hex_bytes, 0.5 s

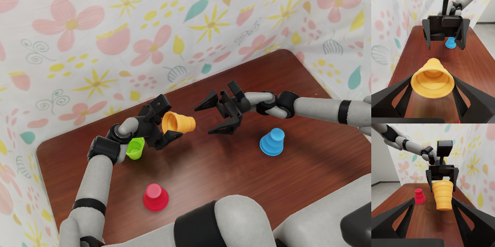R 54 787 469, -90 0 -44, -44 0 90, 81. L -36 803 463, 76 53 38, 44 1 -90, 76. Camera 969, 0 87 50, 100 0 0

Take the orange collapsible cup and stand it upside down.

8477EE8A58008008001A88BB8F7779808AF97EE384
